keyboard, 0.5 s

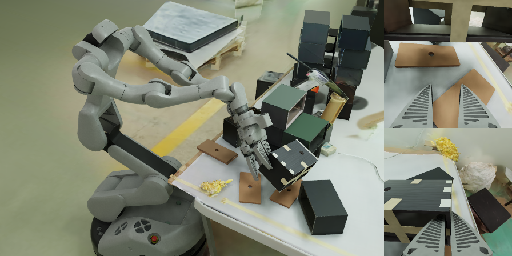R 321 1064 1285, 45 72 -54, -65 -15 -75, 12. L 315 1226 1406, 30 72 -63, -72 -26 -64, 64. Camera 1264, 0 56 83, 100 0 0

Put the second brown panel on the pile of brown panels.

R> x12 L> a2 f1 w2
